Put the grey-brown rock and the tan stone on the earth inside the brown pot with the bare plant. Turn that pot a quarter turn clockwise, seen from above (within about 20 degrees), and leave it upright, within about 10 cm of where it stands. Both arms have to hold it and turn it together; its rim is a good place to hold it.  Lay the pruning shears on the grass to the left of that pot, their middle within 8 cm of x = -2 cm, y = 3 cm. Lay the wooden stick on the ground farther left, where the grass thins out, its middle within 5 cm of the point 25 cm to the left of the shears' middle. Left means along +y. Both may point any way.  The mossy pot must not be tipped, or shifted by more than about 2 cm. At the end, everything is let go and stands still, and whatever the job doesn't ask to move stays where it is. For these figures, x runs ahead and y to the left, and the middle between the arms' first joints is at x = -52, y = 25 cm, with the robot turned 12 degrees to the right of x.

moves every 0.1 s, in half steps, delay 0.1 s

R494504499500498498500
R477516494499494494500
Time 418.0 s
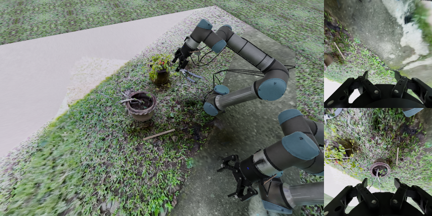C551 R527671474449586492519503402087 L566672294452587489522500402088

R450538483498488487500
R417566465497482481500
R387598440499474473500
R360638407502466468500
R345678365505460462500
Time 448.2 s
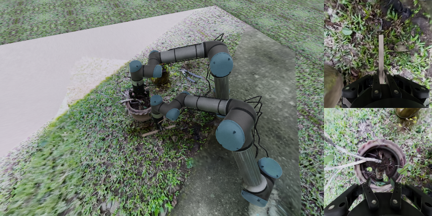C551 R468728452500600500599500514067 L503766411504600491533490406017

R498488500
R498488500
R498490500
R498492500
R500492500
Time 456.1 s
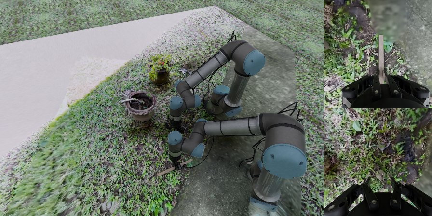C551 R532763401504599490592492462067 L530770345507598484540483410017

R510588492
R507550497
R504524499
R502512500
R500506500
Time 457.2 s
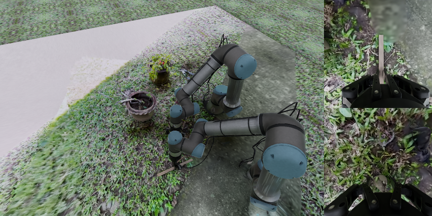C551 R533777400505599491592492462067 L530770345507598484540483410017

R500498500500500500460 L500500500500500498537
R500498500500500500460 L500500500500500500537
L498498500502500500537
R498498500500500502460 L498498500502500500532
R498498500500500502460 L498498500502500500517
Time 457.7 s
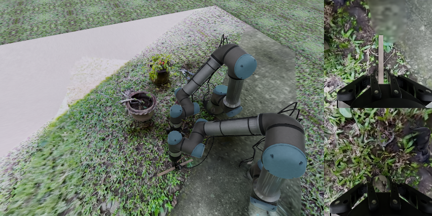C551 R533777400505599491592492462045 L531770345507598484540482410044

R498500500500500502460
R500500500500500500460
R502502500500500500460
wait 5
R500490500 L500488500
R500480500 L500476500
R500470500 L500466500
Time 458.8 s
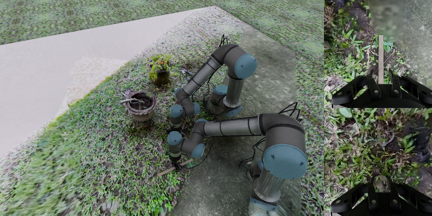C551 R533777400504599490592492462044 L530770345507599485540483410054

R498460500 L500458500
R496458499 L500456500
R496456499 L502454500
R496456499 L502454500
R498456500 L502452500
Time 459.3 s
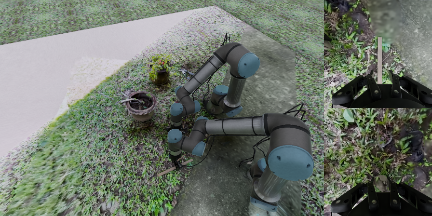C551 R533772400504599491592492462044 L530764345507599485540483410054

R498456500 L500452500
R498454500 L500450500
R496454499 L500450500
R496456497 L500454500
R496466497 L502458500
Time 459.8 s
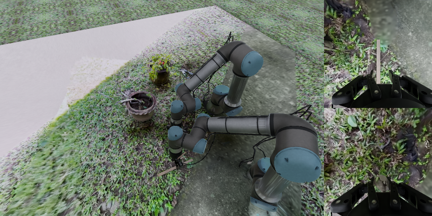C551 R533765400504599491592492462044 L530756345507599485540483410054

R498476500 L502462500
R498486500 L502466500
R498492500 L502470500
R498494500 L500472500
R498496500 L500476500
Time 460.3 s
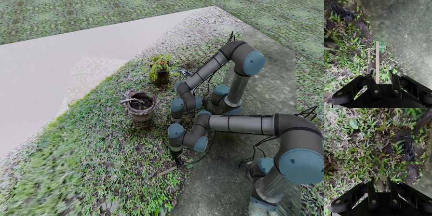C551 R533762400504599491592492462044 L530751344507599485540483410054

R498496500 L500478500
L500480500
L500482500
L500484500
L502486500
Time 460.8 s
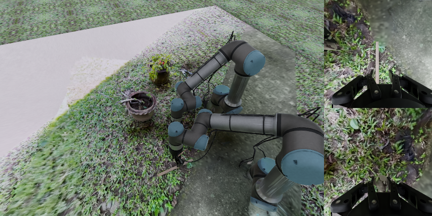C551 R533762400504599490592493462044 L530747345507599485540483410054

L502486500
L502488500
L500490500
L500490500
L500492500
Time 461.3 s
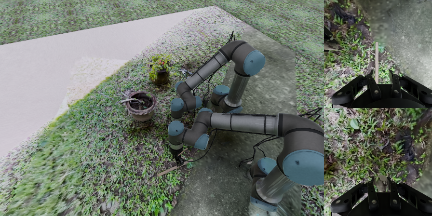C551 R533762400504599490592493462044 L530745345507599485540483410054

L500492500
L500492500
L502492500
L502492500
L502492500
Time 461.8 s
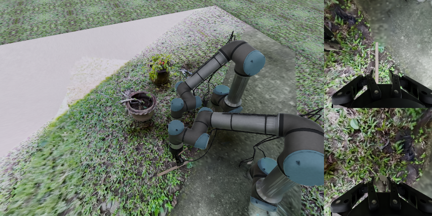C551 R533762400504599490592493462044 L530744345507599485540483410054

L500492500
L500492500
L500492500
L500494500
hold
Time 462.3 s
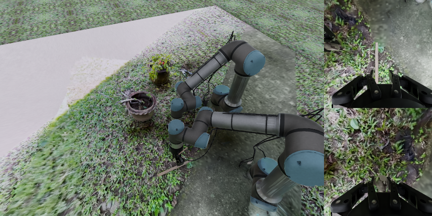C551 R533762400504599490592493462044 L530743345507599485540483410054

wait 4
R480490509502506500490
R429460534504518501490
R358416579506538501490
R287360638508560501490
R314376624508554501490
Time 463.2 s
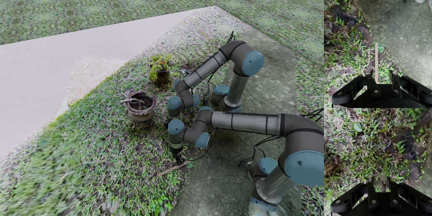C551 R526758403504600491589493455044 L530742344507599485540483410054

R288338678508566501490
R346374642506550501490
R330338696508564499490
R376374655506548499490
R369342705508560499490
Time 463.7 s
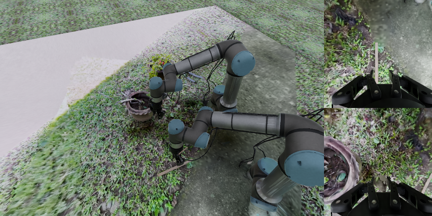C551 R497737426501600495571495430044 L530742344507599485540483410054

R407378660506546501490
R410356693508554501490
R425354698508554501490
R444382659506542499490
R461402631506534499490
